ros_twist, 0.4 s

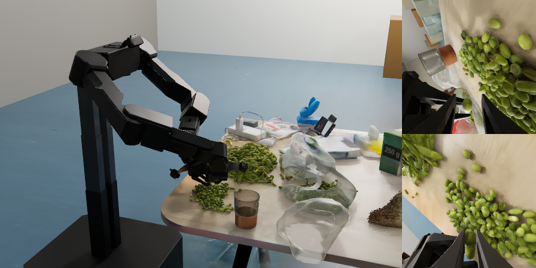R 511 -189 69, -19 50 -84, 28 -80 -54, 14. L 474 -195 62, 72 -51 -47, -19 51 -84, 32. Camera 975 -1676 818, -31 89 -34, 94 33 0

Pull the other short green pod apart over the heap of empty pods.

right_twist: {linear: {x: 0.000, y: -0.001, z: 0.000}, angular: {x: -0.01, y: -0.01, z: -0.01}}
right_gripper: {position: 0.012}
left_twist: {linear: {x: 0.000, y: -0.001, z: 0.003}, angular: {x: 0.00, y: 0.00, z: 0.00}}
left_gripper: {position: 0.012}
